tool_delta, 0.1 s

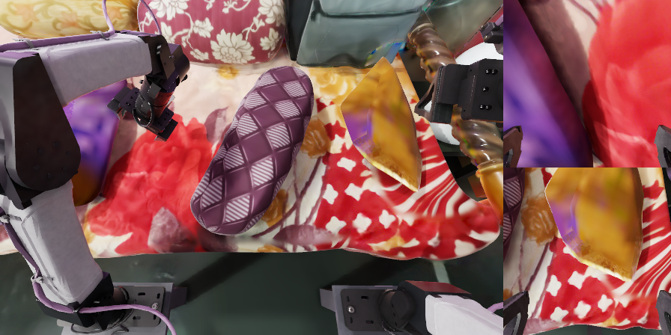R 297 254 218, 7 87 48, 99 0 -14, 89. L -293 459 348, -60 80 2, 76 58 -29, 89. Camera 648, -1 90 45, 100 1 0

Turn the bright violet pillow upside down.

R502500501500500500499 L498468492528503481501
